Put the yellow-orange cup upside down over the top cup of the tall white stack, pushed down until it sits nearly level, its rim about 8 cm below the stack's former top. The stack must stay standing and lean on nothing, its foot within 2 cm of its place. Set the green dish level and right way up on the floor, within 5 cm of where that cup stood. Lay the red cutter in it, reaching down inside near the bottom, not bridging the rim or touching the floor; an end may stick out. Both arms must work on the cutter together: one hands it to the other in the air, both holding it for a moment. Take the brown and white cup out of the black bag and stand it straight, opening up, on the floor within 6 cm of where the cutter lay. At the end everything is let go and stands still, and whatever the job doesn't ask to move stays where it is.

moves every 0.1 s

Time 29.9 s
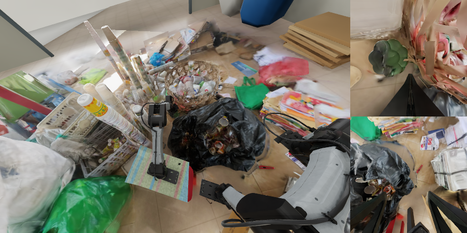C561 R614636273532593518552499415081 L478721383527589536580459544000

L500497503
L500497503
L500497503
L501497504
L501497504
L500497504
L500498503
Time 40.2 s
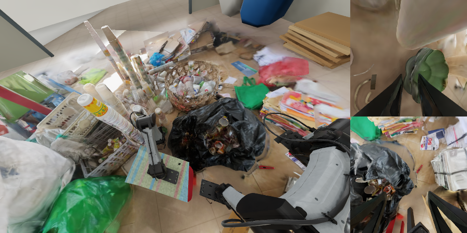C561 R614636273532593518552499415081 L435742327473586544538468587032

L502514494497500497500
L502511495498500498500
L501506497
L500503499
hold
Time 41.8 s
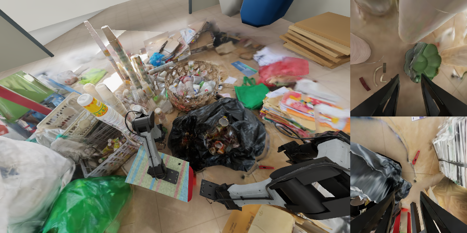C561 R631673268503600497531497405050 L440731322476591533543479588050

R535567487495517509500 L513457509495497506511
R535567487495517508500 L509455515497493505500
R533568486495517506500 L507453522498491504500
R532569485495517505500 L506450526499489503500
R529569483495516504500 L507447528500488502500
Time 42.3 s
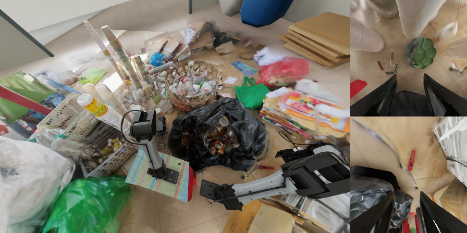C561 R644703263489599492513493401050 L445718322473595514539498592055

R528568482495516502500 L508446527500488502500
R523558483495514501500 L507447526500488501500
R520548484496512499500 L507448524501489501500
R513527489497508499500 L504462520504491502500
R508512492497505498500 L503474517507495502500
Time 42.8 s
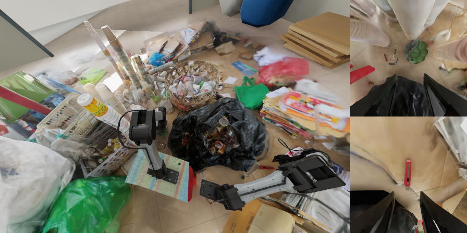C561 R651723259485598490499490401050 L448703328473596502528505596055

R506503495498503498500 L502484511506497502500
R504502496498502498500 L501486507505498502500
R504502496498502498500 L501486507505498502500
R503502496498502499500 L501486507505499502500
R502502496 L500487507504499502500
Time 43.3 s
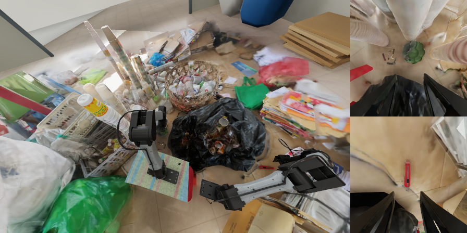C561 R652723259486598490498489401050 L448701329473596505526502597055

R502502497 L499492504502500502500
R499503497 L499496503
R498504497 L500498501
R498502499
hold
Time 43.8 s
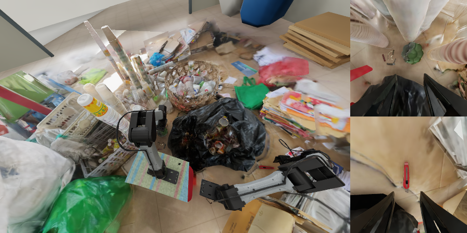C561 R653724258486598489497488401050 L448700330471596506526502597055

hold
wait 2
R500515503
R500530505
R497542504
R494546504499500501500
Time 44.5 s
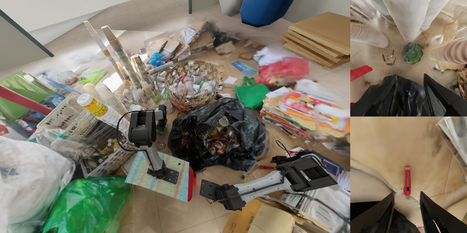C561 R652734258486598488496488401050 L448700330471596506526502597055

R501536499
R510526496
R514516495
R513511493
R506506493
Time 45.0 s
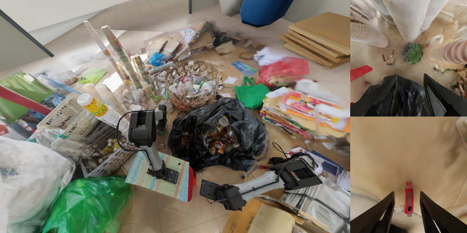C561 R656744257487599489494488401050 L448700330471596506526502597055

R502503495
R499501498
hold
hold
R498501500
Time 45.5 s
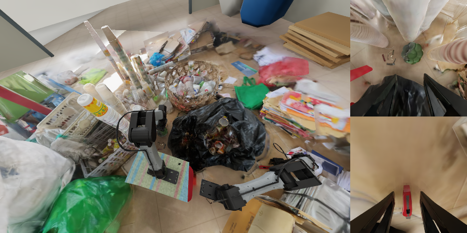C561 R656744256487599489495488401050 L448700330471596506526502597055

R498501500
hold
hold
hold
R499499500500500500460
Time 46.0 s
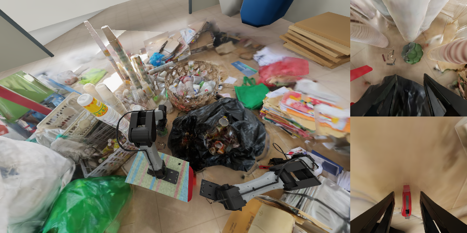C561 R656744256487598488496488401039 L448700330471596506526502597055

R499499501500500500460
R498498501500500500482
R498498501500500500487
R492490503499500501487
R487482506498499501487
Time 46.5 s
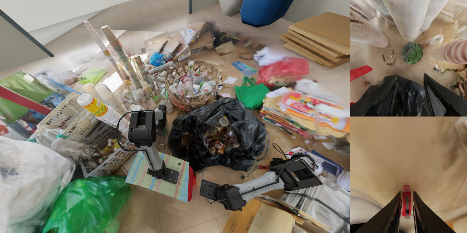C561 R654744255486598488497487401024 L448700330471596506526502597055

R480478503494493501490
R479475503490487499490
R482463501488475498490
R489451497489466498490
R496427494491462499490
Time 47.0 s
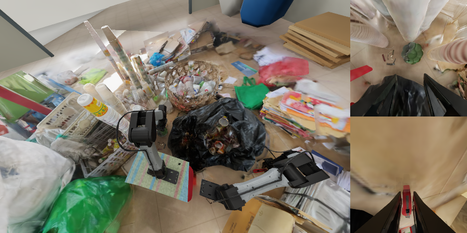C561 R640739252483594471522475406024 L448700330471596506526502597055

R500410493493461501490
R496402504495468500490 L510494497502509499500
R488403515496475500490 L521487494504518498500
R476412528498483499490 L533481486506528497500
R468420536499489498490 L539481480507535497500
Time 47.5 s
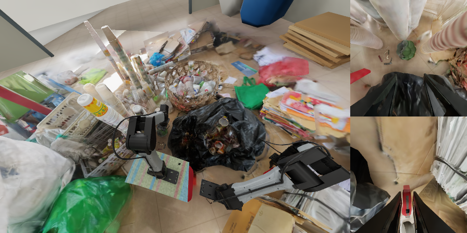C561 R633705254489591460554472421024 L455692330475595520543492590055

R461429542501494496490 L541484476506539498500
R457434545503497495490 L542485475506541499500
R452441548505500494490 L541486475507541501500
R448446551507501494490 L541487475508541502500
R442454554509502495490 L540488475510541503500
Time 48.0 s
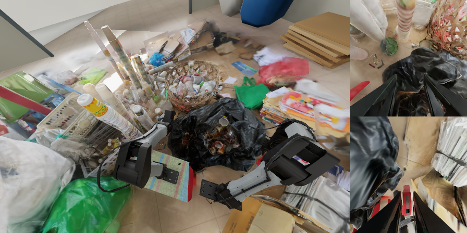C561 R614682272496591459562470428024 L472680324493588547581478554055

R437460554510502496490 L539489475511540504500
R433467554511502497490 L537490473511540505500
R430472553512501498490 L537490473512539506500
R428476552513501498490 L536490473514539507500
R426477550513500499490 L535491473515538508500
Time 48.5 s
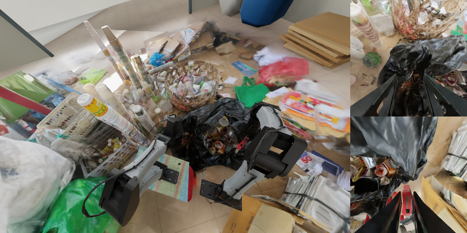C561 R591674292502594467567474430024 L487670318515576564596474508055

R424478548514500499490 L533492473516537509500
R424478547515499499490 L532492473518537510500
R425477548517499499490 L530494473518535511500
R426475551519498499490 L528495472519533511500
R426472552521497499490 L523499476516528511500
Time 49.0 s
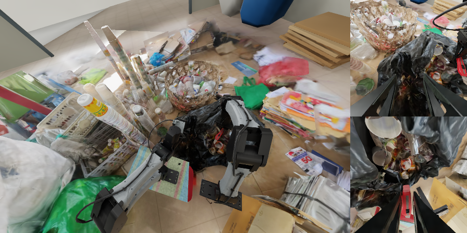C561 R558670311508598480575481437024 L501658310543555572589489456055

R424472551521497499490 L519502479514524510500
R426473545520497500490 L511509486508516509500
R429476541519497501490 L505515490503509507500
R441482532516498501490 L502518493499505505500
R451486526513498501490 L500518494498503504500
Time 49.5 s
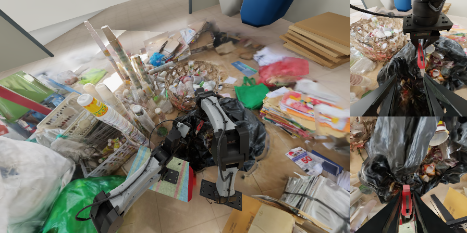C561 R529662327510599504582494443024 L505655307550550571582500442055

R472491516508501500490 L499517495497502503500
R487493511506502500490 L499517495497502503500
R496494508504503500490 L500514496498502502500
R497494507504503500490 L501510498
R497494507504502501490 L501506498
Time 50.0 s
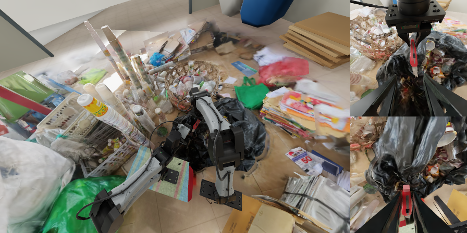C561 R525662329510599507582495443024 L505659306550552569581501441055

R497494506504502501490 L500502499
R497495505503502501490
R497495503
R497496502
R498498500
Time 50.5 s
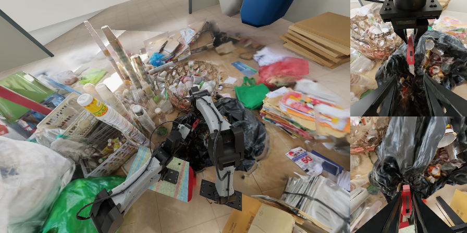C561 R524661330510599509581497441024 L505659306551552569580501440055

R498499500
hold
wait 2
L509505508500500503500
L519509516501499506500
L520514521501499506500
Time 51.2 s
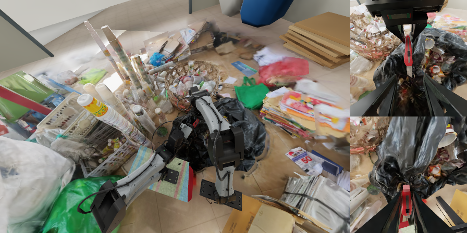C561 R524661330510599509581497441024 L508664307550555567579503439055

L517508525502498503500
L514496527505497500500
L513495526504498500500
L511493523504498499500
L510492521504498499500
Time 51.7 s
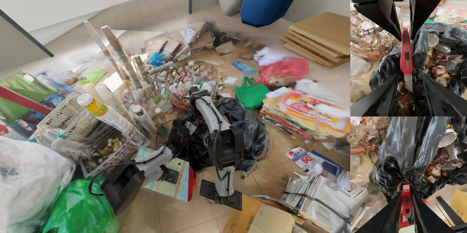C561 R524661330510599509581497441024 L513670313548557566579505438055

L507490517503498499500
L505488514503498498500
L505485513504498498500
L505486513504498498500
L505486512504498498500
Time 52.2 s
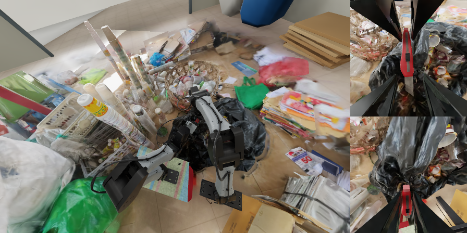C561 R524661330510599509581497441024 L513670314548557567579505439055

L505486512503498498500
L503489510503498499500
L501494506
L499499503
L499499502
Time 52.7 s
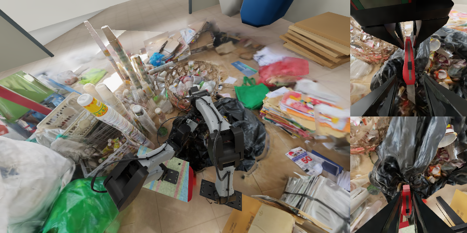C561 R524661330510599509581497441024 L514667317548554569580506440055

hold
hold
hold
hold
L500500500500500500460
L500500500500501500460
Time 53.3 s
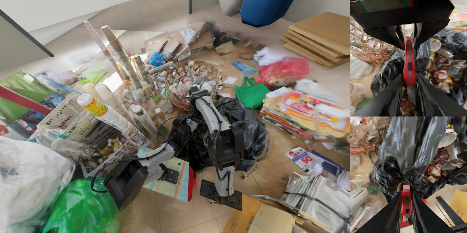C561 R524661330510599509581498441024 L514667317548554569580506440029

L500500499500501500475
L500500500500500500487
L500500499500500500487
L500500499500500500487
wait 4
R501500499500499499525
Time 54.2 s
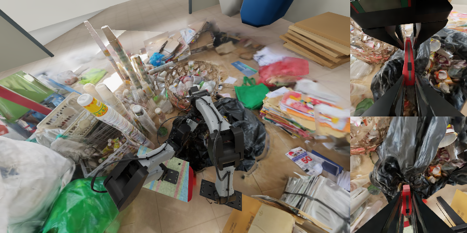C561 R524661330510599510581498441028 L514667317548554569580506440023

R501499500500499499525
R509487507502501499516
R516474515504504499500
R534473523511514499488 L489495489499499500490
R550483526516524498488 L479489479498499500490
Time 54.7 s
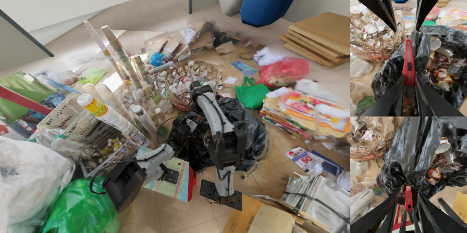C561 R527653336510598517578503438039 L513666315547556568580506440023

R561500516518532497494 L460499484493492499490
R562506504519535497500 L444518493487484500490
R557510492521536499500 L438542503481480502490
R555512489523536500500 L442551506479479501490
R553517483523535502500 L445553508479480500490
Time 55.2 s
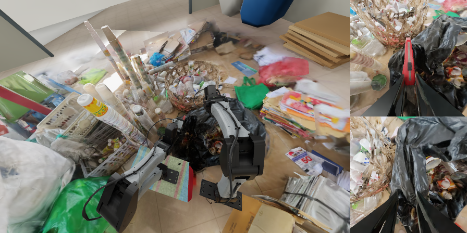C561 R548657341523588541548527417036 L488673317526568569593502463023

R551521481524533503500 L446555505478481500490
R547525479523530504500 L448552505481483499490
R543527478523528505500 L451548507483485499490
R537529478522525506500 L454546508484488500490
R533530477521522508500 L456544510486491501490
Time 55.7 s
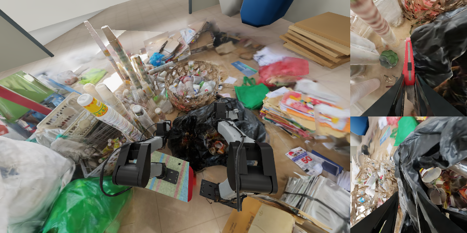C561 R564668338536570562519560422036 L464695318505586551600499492023

R526532479520518509500 L458545512488495501490
R520534481518515510500 L459549509487497501490
R513539483513512511500 L464552505487500500490
R507547483507509512500 L468553504488502500490
R503548485505506512500 L477548503491502499490
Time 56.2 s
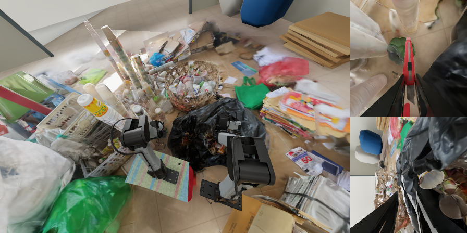C561 R569676336540555573501580440036 L445716321498594534600501502023

R500544488506504512500 L484543501493502499490
R499535489502503510500 L494526499496503498490
R500526488499502508500 L499513499498503498490
R501514490499501505500 L502504500
R502512491499501504500 L503503500
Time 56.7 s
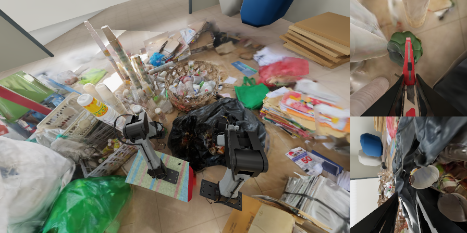C561 R568683335539553575494583444036 L442723321498595530600502500023

R502513491498501503500 L504504498
R502512491498501503500 L504504498
R502511492498500503500 L504504498
R501507495 L503502499
R500503498
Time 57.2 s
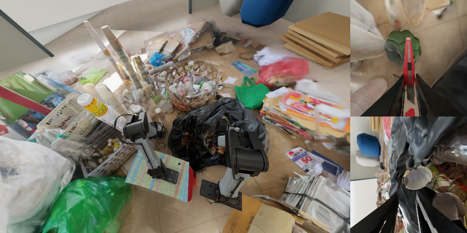C561 R569686333537556574492582443036 L443724320500596529600500499023

hold
hold
hold
hold
L493510501501498501490
L486519502502496501490
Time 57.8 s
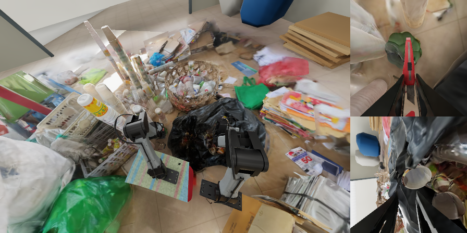C561 R569686333537556574491582443036 L441726322500595532600500500023

L488524499500497501490
L494523497
L498517499
L499514500
L499508500
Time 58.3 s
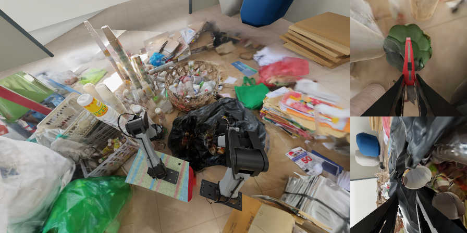C561 R569686333537556574491582443036 L439734321499595531600500502023

L500504500
hold
hold
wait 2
R505501506501500499500 L500499500500500500515
R509503511502500498500 L500499500500500500515
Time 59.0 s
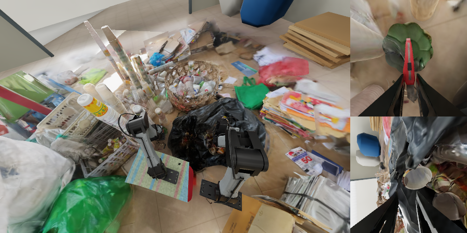C561 R569687333537556574491582443036 L439735321499595531600500502031

R512505516 L500498499500500500511
R512502521502498498500 L500498499
R512499525502497498500 L501485496
R511500524502497498500 L503473493499499500500
R510501522501497498500 L508457498
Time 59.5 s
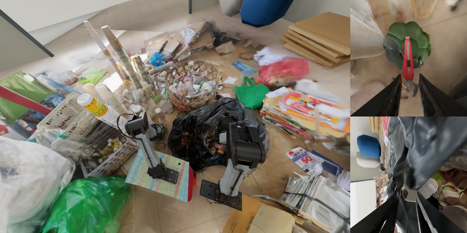C561 R575690338538555574491582444036 L440731320500596529600500502037

R508502520501497498500 L511448506
R505499516501498498500 L515442514501498501500
R502497511 L517439516500498500500
R501495509 L515436523501498501500
R501495509 L512432533504498502500
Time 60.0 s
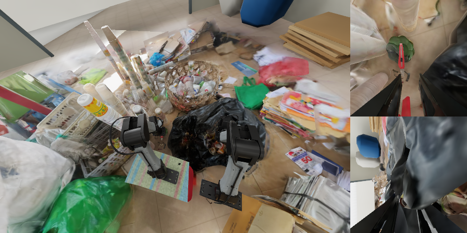C561 R576692340538555574491582444036 L446709324502597524600498500037

R501494509 L507451526505497502500
R500495509 L502472516504497502500
R500497506 L499489503501497501500
R500500503 L499493499
L499493501
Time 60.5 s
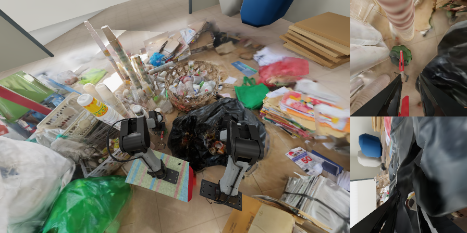C561 R576690342538553576493583445036 L448702329502596527600498500037

L499493501
L499493501
L499493502
L500496502
hold
